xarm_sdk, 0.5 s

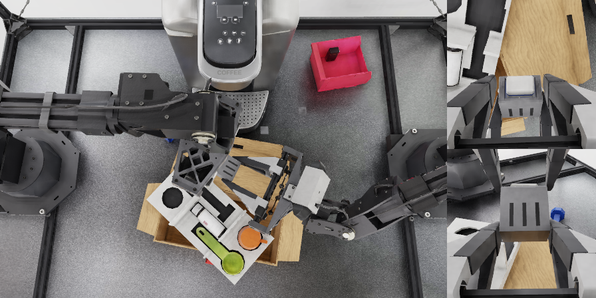R -36 -2 211, 43 90 -11, 90 -43 0, 37. L -17 39 238, 4 4 -100, 90 -43 2, 39. Camera -165 1 815, 27 2 -96, 1 -100 -2
right.set_servo_cartesian([-35.9, -1.7, 211.3, 179.4, -83.9, 65.2])
right.set_gripper_position(446)
left.set_servo_cartesian([-17.3, 38.6, 238.0, 178.8, -2.8, 64.8])
left.set_gripper_position(468)

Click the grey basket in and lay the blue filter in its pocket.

right.set_servo_cartesian([-36.0, -1.7, 211.2, 179.6, -83.9, 65.0])
right.set_gripper_position(313)
left.set_servo_cartesian([-14.0, 70.7, 240.7, 179.5, -3.2, 59.8])
left.set_gripper_position(757)
